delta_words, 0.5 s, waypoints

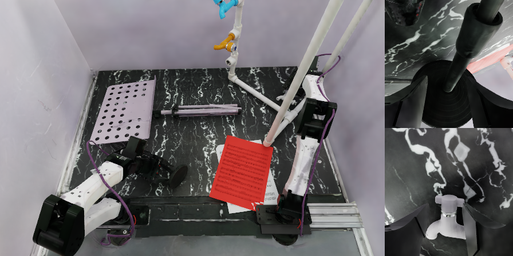R 464 919 768, 9 81 58, 85 25 -47, 45. L -121 896 337, 48 85 23, 33 -42 85, 50. Camera 949, -2 86 52, 100 2 0

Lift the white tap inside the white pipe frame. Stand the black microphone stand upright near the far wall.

R left 4 down 13 near 3 tipnear 1 ccw 1 tipleft 1 open 1 L right 13 down 12 away 12 tipaway 9 cw 8 open 1
